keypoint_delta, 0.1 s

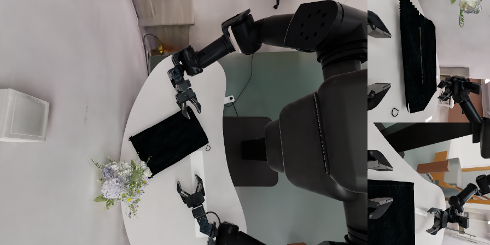R 48 794 186, 45 39 -81, -88 0 -48, 50. L 16 834 -116, -36 28 89, 93 0 37, 80. Camera 894, 0 98 18, 100 0 0

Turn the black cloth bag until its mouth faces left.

R501505497496499497504499501 L500500500504500502496500498
